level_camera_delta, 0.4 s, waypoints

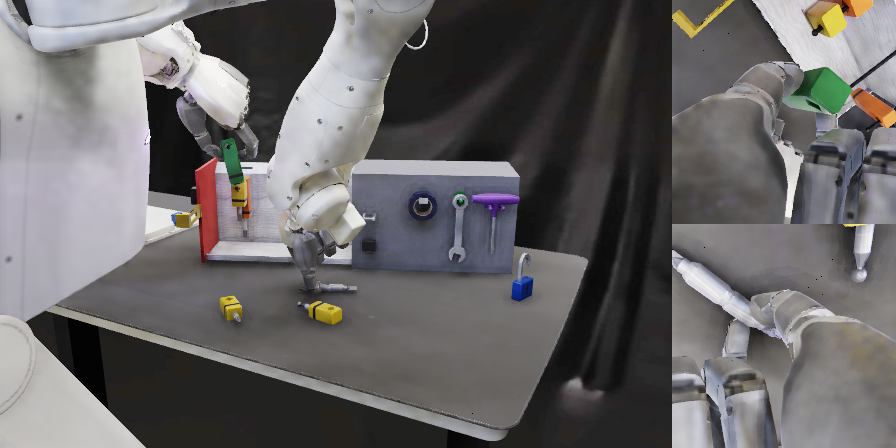R -34 388 926, 25 97 1, 2 0 -100, 10, tips -39 -91 192, -37 -105 191, -23 -77 97, -3 -80 91, 15 -86 82. L -175 195 1030, -1 85 53, 100 -3 7, 23, tips -41 83 196, -41 114 196, -20 77 100, 0 78 93, 19 82 85. Camera 397, 0 29 96, 100 0 0

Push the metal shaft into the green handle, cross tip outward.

R500495500500500499490m500500500l500500500 L500500500500500500477t500500500
